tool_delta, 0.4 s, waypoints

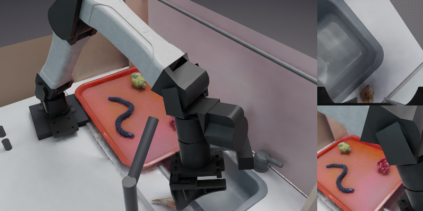R 43 518 347, 17 96 -22, -12 -20 -97, 49. Camera 557, 0 63 78, 100 0 0

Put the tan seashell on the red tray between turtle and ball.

R495495514503500500501
